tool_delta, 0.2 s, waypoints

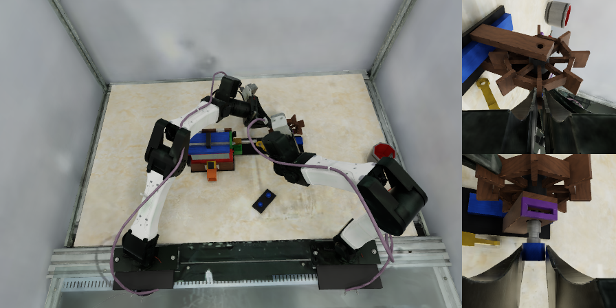R 160 858 538, 16 47 87, 92 -39 4, 24. L 105 840 616, 93 37 0, 37 -93 3, 5. Camera 963, -3 86 51, 100 4 0

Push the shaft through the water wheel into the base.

R503500498500501502489 L500501500500500500515
